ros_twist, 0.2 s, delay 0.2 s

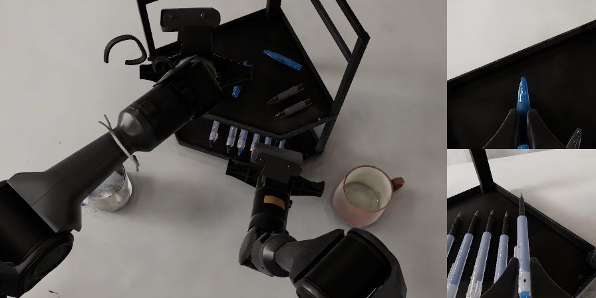R 396 -85 45, 92 -8 -39, -11 -99 -7, 10. L 463 63 188, 60 7 -80, 11 -99 -1, 10. Camera 3 -32 980, 38 5 -92, 12 -99 0

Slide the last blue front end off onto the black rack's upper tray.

right_twist: {linear: {x: 0.015, y: -0.004, z: -0.013}, angular: {x: -0.24, y: 0.07, z: 0.33}}
right_gripper: {position: 0.000}
left_twist: {linear: {x: 0.000, y: 0.000, z: 0.000}, angular: {x: 0.00, y: 0.00, z: 0.00}}
left_gripper: {position: 0.000}
